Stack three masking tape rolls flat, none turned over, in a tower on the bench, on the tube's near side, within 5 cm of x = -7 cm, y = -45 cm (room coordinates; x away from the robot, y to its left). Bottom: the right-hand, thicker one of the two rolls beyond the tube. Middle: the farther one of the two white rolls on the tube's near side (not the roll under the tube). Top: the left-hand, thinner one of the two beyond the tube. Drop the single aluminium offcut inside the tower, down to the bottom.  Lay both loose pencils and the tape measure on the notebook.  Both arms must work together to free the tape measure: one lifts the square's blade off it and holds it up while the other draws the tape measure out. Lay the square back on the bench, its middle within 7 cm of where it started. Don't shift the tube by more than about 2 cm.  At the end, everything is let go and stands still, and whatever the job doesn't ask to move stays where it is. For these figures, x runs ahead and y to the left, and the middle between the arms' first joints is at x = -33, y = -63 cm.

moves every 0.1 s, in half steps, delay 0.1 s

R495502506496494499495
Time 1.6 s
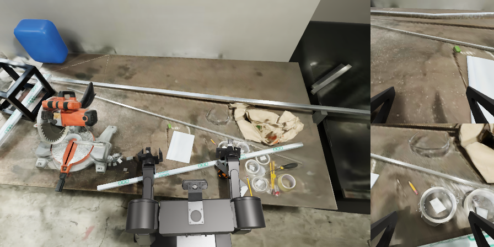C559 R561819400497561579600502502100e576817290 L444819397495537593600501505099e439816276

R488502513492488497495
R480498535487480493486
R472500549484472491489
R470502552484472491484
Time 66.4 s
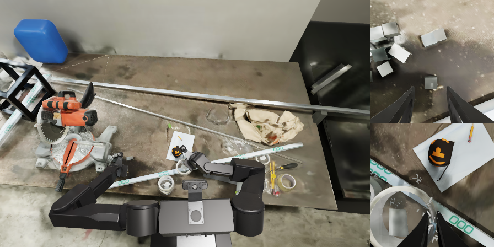C559 R497816371470591529569500572011e586780354 L401836370508590542599499484044e369745295

R394488441504482501500 L500512500500510500500
R394490449503482502500 L500524500500518500500
R418520460503486502500 L487534498499510504500
R439542471503488500500e442502505 L488538499498506503500
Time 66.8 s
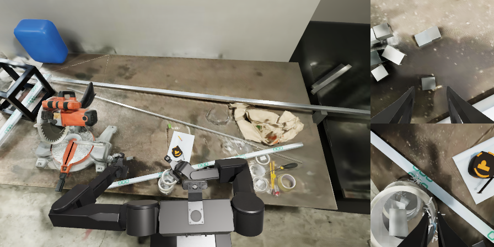C559 R476815359464589527560500580011e568782358 L400838370510590542597500475044e370746296

R474552484498494496500e472498505 L505538504
R495544496 L504540508
R500524507 L503526507
R503526502 L502514504
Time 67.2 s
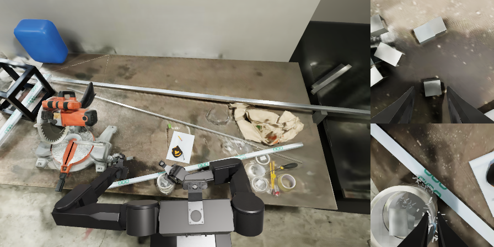C559 R473823358464589527558498582011e563783358 L401844370512591541596499473044e370749297

R504520498 L500506503
R506510499 L500504503
R504502501 L502504501
L503504502
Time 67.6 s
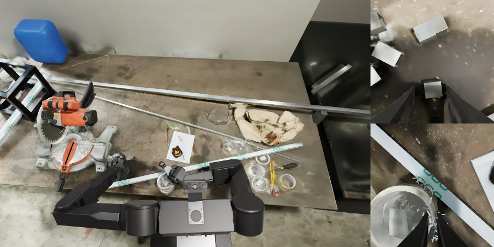C559 R473826357464590526558499582011e563784357 L401844370512591541596500473044e371749297

L503504502
L503504502
L503504502
L502504501
L503504502
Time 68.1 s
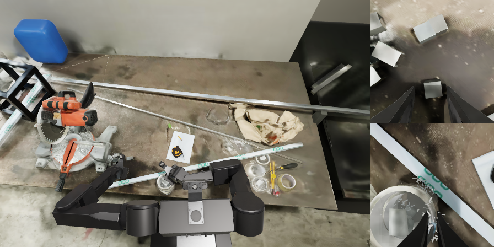C559 R473826357465590526558500582011e563784357 L401844370512591540596500473044e371749297

L503502502
L503502502
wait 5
R502500501500502500515 L500500503500500500460
R502500501500502500515 L500500503500500500460
